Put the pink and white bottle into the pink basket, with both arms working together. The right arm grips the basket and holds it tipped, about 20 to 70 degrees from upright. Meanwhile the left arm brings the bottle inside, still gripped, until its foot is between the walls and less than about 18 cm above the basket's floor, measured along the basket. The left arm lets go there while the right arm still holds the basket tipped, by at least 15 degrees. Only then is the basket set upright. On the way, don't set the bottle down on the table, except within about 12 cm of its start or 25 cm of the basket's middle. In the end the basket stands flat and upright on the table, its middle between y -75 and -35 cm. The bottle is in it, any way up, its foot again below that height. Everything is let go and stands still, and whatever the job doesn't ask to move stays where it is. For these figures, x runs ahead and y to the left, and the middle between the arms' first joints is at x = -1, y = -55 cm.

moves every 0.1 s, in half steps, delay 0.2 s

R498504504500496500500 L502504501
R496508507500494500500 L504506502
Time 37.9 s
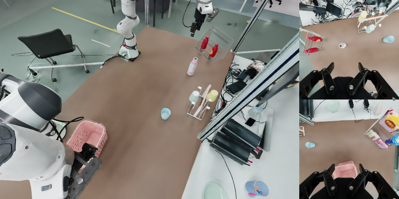C558 R442643263504600499449501414088e339596324 L584650485503600501439503421088e481599545

R491516513500488500500 L510514503
R488520518500482500500 L513520505
R481532526500474500500 L519530508500498500500
R479538530500470500500 L520534509499496502500
R474546536502466501500 L522540510
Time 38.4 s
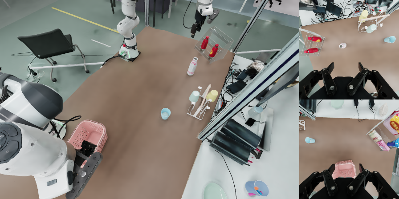C558 R440647267503600500462501408088e336595326 L586654486503600502439503421088e482600545

R473548537502462501500 L523542508499496502500
R474552538500460500500 L523544508
R475552537501460498500 L523544508498496499500
R475552537502462501500 L523544508
R476554535502462501500 L520546509499496502500
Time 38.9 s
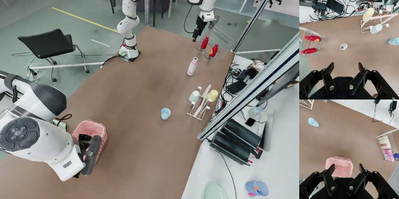C558 R433660277501600502496502400088e327593330 L592665488502600502441503419088e485602544

R479554534500462500500 L521546507
R476554532501462498500 L521546507499496502500
R476554532500460500500 L519544506
R478556531502460501500 L517544507498496499500
R479558530502460501500 L518546505
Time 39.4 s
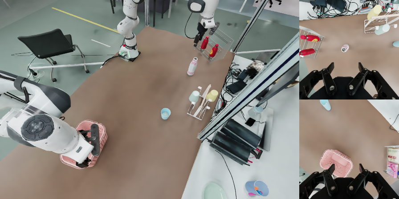C558 R427674286499600503532504405088e321593334 L597677490501600501444502417088e489604543

R479558525500462500500 L517548507499496502500
R479558525500462500500 L517548507
R481560526500462500500 L517548507497496501500
R483560523502460501500 L514546503
R484560521502460501500 L512546507500496500500
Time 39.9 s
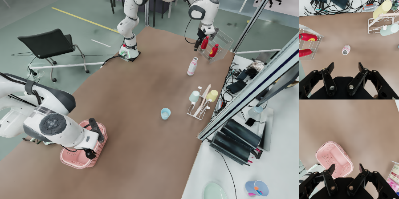C558 R422690294496600504564506423088e317593335 L602690492501600501446501416088e493606541

R484562521500462500500 L513548505
R486564517501462498500 L514550503499496502500
R487562516500462500500 L511548504
R491558513502464501500 L509542505497496501500
R496548511502472501500 L506534501
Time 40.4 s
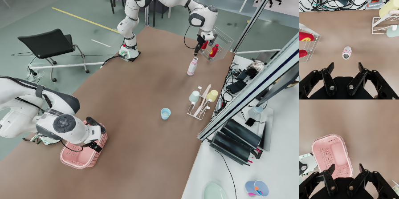C558 R418706299493600503587507451088e318593334 L605702493500600501449500414088e496609540

R496540507500478500500 L506530501
R496526503500484500500 L506520501
R498518504500488500500 L504514502
R501510498 L500504500
L500502500
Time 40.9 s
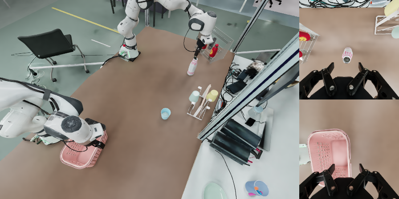C558 R416715302492600502595509469088e320593333 L606709494500600500450500414088e499611539

hold
hold
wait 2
R500508500500500500470 L500508500500498500488
R500516500500500500470 L502516501500498500488
R501530498500500500473 L502530501500498500490
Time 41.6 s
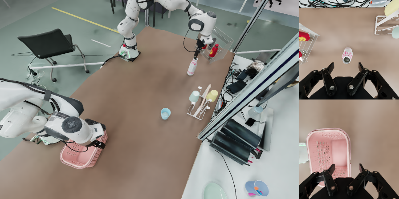C558 R417715301492600503595509470085e321593333 L606710494500600500450500413086e499611539

R501536498500500500484 L503536499
R501534498501500498494 L503532499
R502526501 L501522498
R502518501 L500516500
R501516503 L500514500
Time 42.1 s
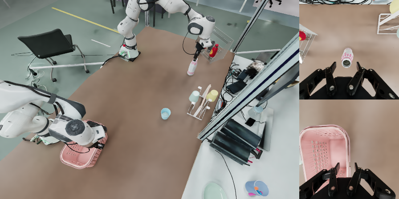C558 R417723301492600503595508470058e325593332 L606717494500600500451500413076e501613538

R502516501 L501514498
R500516500 L501514498
R502512501 L501510498
R502510501 L500508500
R502510501 L500506500
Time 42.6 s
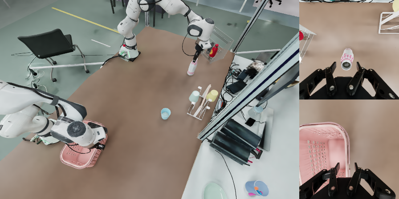C558 R416727301492600503595508470058e328593331 L606720494500600500451500413076e501613538

R502508501 L500504500
hold
hold
hold
hold
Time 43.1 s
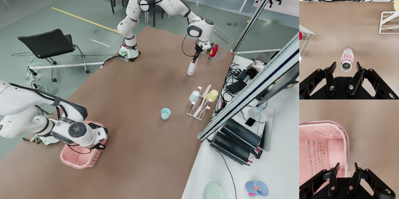C558 R417728301492600503595508470058e329594331 L606721494500600500451500413076e502614538

hold
R499500502500500500460 L501502498500500500460
R499502502500500500460 L500504500500500500460
R499502502500500500460 L500504500500500500460
R498502499500500500460 L500502500500498500460
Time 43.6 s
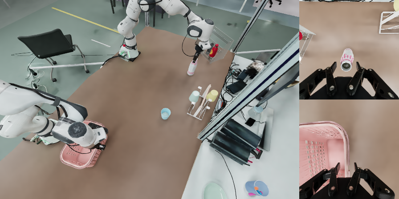C558 R417728301493600503595508470044e329594331 L606721494500600500451500413064e502614538

R500502500500500500466 L500500500500500500460
R500502500500500500476 L500500500500500500460
R500502500500500500486 L500500500500500500462
R500502500500500500486 L500500500500500500462
R502492501500500500486 L500490500500500500462
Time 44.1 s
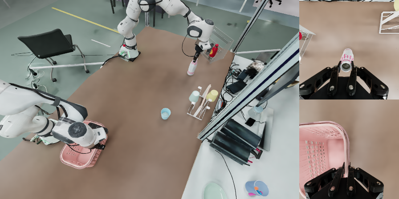C558 R417728301493600503595508470014e329593331 L606722494500600500451500413038e502614538

R504484502 L500482500
R510472508499506502490 L495462497
R514466512499510502490 L490448497
R521464516499518502490 L478436490
R523462517500524500490 L470432488
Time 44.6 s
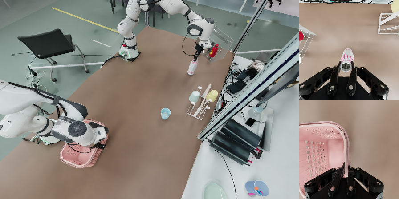C558 R419725302492600503594508467014e328593331 L606716493500600499451499413038e500612538

R525462521500530500490 L454428480
R526462523498534499490 L444426476499498502490
R522468526495536497490 L433434468495500504490
R519470528494538494490 L428442465493500505490
R514472533493538492490 L421454461490500506490
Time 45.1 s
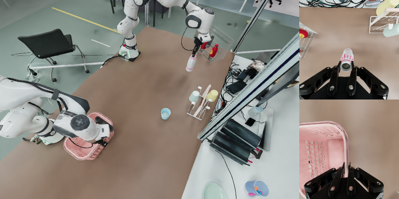C558 R425717308495600503581506441014e326593333 L594698487498600498451497413038e490605541

R513476534493538492490 L417456459487500507490
R513480539490538492490 L416460458486500508490
R515480540489538494490 L416462458486498508490
R515480543488536493490 L414468457486498508490
R515480543488536493490 L413470455485500507490
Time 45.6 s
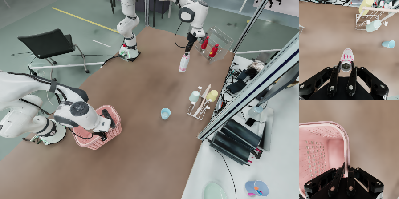C558 R429711317502600497555497417014e322593336 L574688476492599487452485414038e478598546

R518480546487538495490 L415472456485500507490
R519482549488538498490 L415474456485500506490
R522482551488538498490 L411476454487500507490
R525484550488538498490 L411476454486500508490
R528486554487538500490 L414478453485500507490
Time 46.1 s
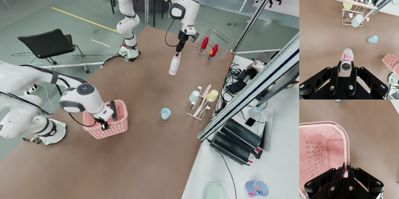C558 R434708331503599487523486404014e324593339 L551681464485596475453471417038e467595552

R529488555486538501490 L416480454485498507490
R535490558486538501490 L411482454485498507490
R536492559486538501490 L410482453486500508490
R540492561487538502490 L414486453485500507490
R544492561487540502490 L413488450485500507490
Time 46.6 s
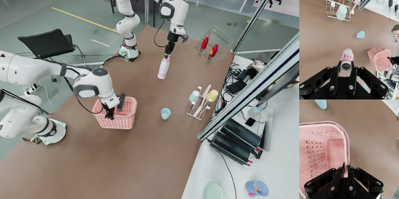C558 R441706346497597476489476404014e336595340 L529677451478590463455457421038e458593557

R549496561486536504490 L414490449485498507490
R552498563485534506490 L413490450486498508490
R554500564485528506490 L419496451487498507490
R556500560486522504490 L426500455487500507490
R550500550489516503490 L441504461488500505490
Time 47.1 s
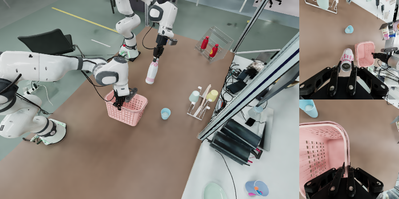C558 R453707363484594469461465415014e358603340 L507675438472584453459445427038e452592560

R543498542491512504490 L452502467488500505490
R534496525492506502490 L469502478492500502490
R525496521492502502490 L476500485495500502490
R511494508 L490498492
R505492498 L496496495
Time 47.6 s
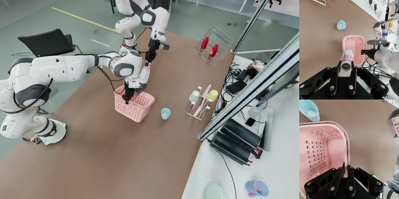C558 R462709374479591465456459420014e374614344 L496677431469579447461439431038e450593561

R504492493 L498496499
R502494496 L498496499
R501496498 L498496499
L498496499
hold
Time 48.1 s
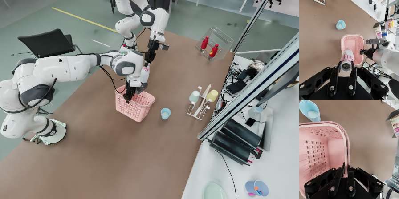C558 R462708374478591464456458421014e376616345 L495677431469579447461438432038e450593561

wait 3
L497506496
L495512493
L490528481
L488540473
L482554465
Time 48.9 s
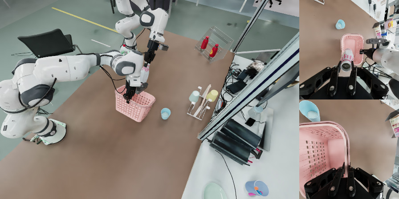C558 R463708374479591463455457421014e376616345 L494679429469579446461438432038e451593559

L481556464
L480558462
L480558462499500502490
L483558461
L483558461
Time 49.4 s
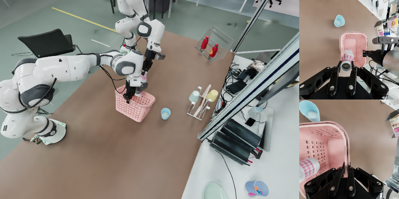C558 R463708374479591463455457421014e376616345 L488693421469579447461438432038e456594551

L482558463
L481558464
L490534476
L494528478
L493526480
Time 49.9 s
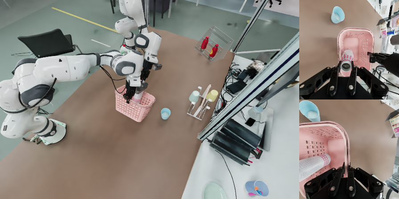C558 R463708374479591463455457421014e376616345 L484708413468578447462438432038e462596540

L487536477
L491532479
L494518485
L495514488
L495514488
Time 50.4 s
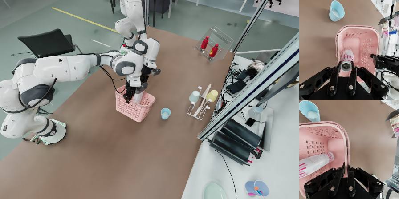C558 R463708374479591463455457421014e376616345 L482714409468578446462438432038e465599534

L495512488
L496512491
L496512491
L496512491
L498508492
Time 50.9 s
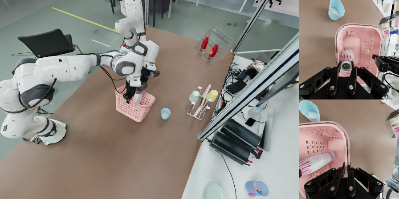C558 R463708374479591463455457421014e376616345 L481717407468578446462438432038e466600531

L498502495
L499500497
hold
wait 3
L499500497499500502536
L499502497499500502536
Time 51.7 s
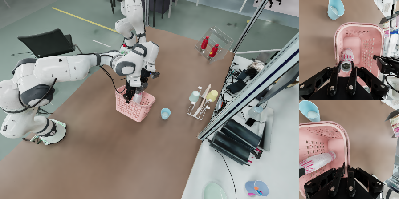C558 R463708374479591463455457421014e376616345 L481718407468578446462438432038e466600530

L499502497500500500536
L500504500500500500528
R500496500 L502496508500500500519
L507486513500500500510
L513464530
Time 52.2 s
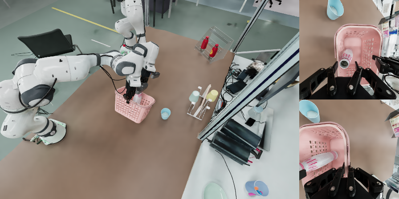C558 R463708374478590463455457421014e376616345 L481718406468578446462437432073e466600531

L520450543
L513464534
R497502496504500497490 L512468532
R495504493506500497490 L514464533
R491506491506500497490 L523444545
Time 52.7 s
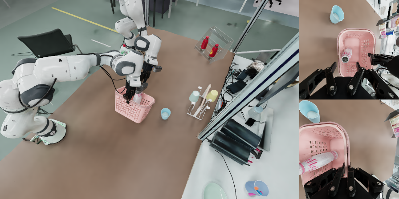C558 R463708374479591464455458421014e375615345 L484709412468577445462437433074e462596540

R494504494 L513462534
R489512487510498494490 L511472531
R481520472519500490490 L516466534
R481516472514500492490 L515464531
R478522470516500491490 L506480522
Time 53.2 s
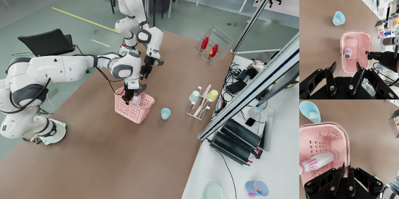C558 R460711370484594472453467418014e369610342 L489697420468577445462437433074e458594547

R478532474524498486490 L500502509
R471544450531500481490 L503500506
R467542443527500483490 L502496505
R483526486518500492490 L498502504
R489522487513500493490 L498502504
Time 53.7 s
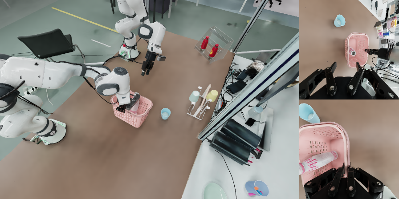C558 R454719359495599490451489414014e355601336 L490693423468577445462437433074e456593551

R490520481513500493490 L500502504
R487524477514500492490 L500502504
R488522480510500494490 L501502503
R490518490506500497490
R490518490508500498490
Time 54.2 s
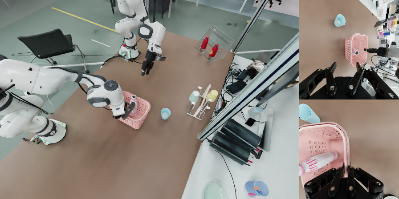C558 R451724354501600500450501413014e349598335 L491694423468578446462437432074e456593552

R491516491506500497490
R492514493
R492514493504500497490
R492516493505500498490
R492514493
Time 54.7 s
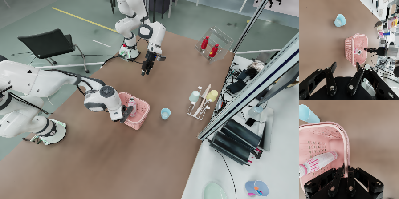C558 R450726352504600505451506413014e348598335 L491694423468578446462437432074e456593552

R495510497504500500490
R496508500
R496508500
R497506501
R496506503
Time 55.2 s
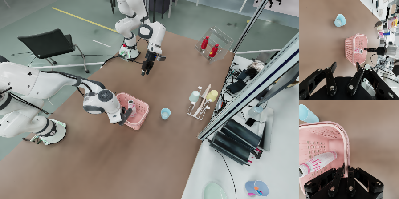C558 R449728350504600508451509414014e347598334 L491694423468578446462437432074e456593552

R496506503
R496504503
R498504504
R498504504
R498504504
R498504504500500500540
R498506504500500500540
R498506504500500500540
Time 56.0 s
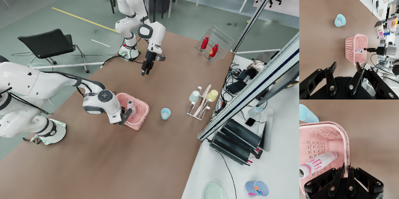C558 R449728350504600508450509414015e347598334 L491694423468578446462437432074e456593552

R505500498501500498531
R502488496500500500521
R501478498500500500511
R497450496
R494432494
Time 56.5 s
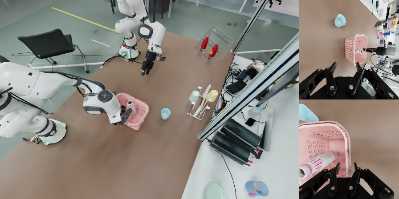C558 R449727350505600508451509414056e345597335 L491694423468578446462437432074e456593552

R491410491
R491402491
R493414492
R494434494
R497468496
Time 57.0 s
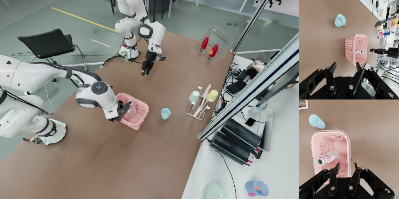C558 R448705349505600508451509414055e336595338 L491694423468578446462437432074e456593552

R497484496
R496496498
hold
hold
hold
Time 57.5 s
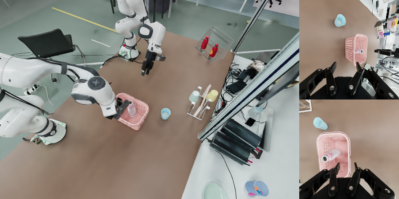C558 R448701349505600508451509414055e332594339 L491694423468578446462437432074e456593552

hold
hold
hold
hold
hold
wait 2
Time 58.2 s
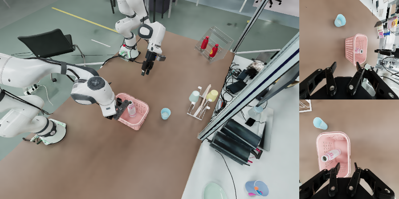C558 R447701348505600508451509414055e332594339 L491694423468578446462437432074e456593552

hold
hold
hold
hold
hold
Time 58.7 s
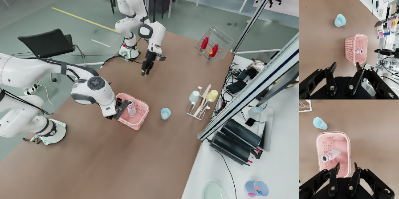C558 R447701348505600508451509414055e332594339 L491694423468578446462437432074e456593552

done
